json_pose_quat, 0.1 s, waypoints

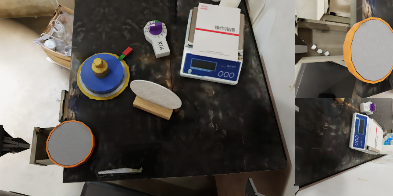R 251 -329 131, 78 20 -59, 25 -97 0, 107. L 174 346 -9, 15 -51 -85, -96 -30 1, 0. Camera 155 -53 719, 35 9 -93, 25 -97 0
{"right": {"position": [0.251, -0.329, 0.131], "rotation": [0.056, -0.884, -0.115, -0.451], "gripper": 0.107}, "left": {"position": [0.174, 0.346, -0.009], "rotation": [0.167, 0.774, -0.570, 0.219], "gripper": 0.000}}

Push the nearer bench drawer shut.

{"left": {"position": [0.184, 0.372, -0.031], "rotation": [0.153, 0.779, -0.570, 0.211]}}
